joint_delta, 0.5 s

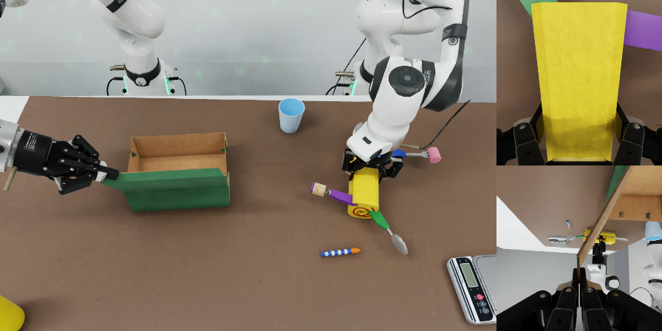R joints -32 21 24 -90 51 92 65, 635 -301 281, -4 87 -50, -100 -8 -5, 3. L joints -4 0 -16 -135 1 136 -7, 479 269 49, -1 0 -100, -18 -98 0, 69. Camera 1064 -33 896, -59 -1 -81, -1 100 0

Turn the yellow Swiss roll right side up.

R471395504341606597232497 L499440505532471412526460
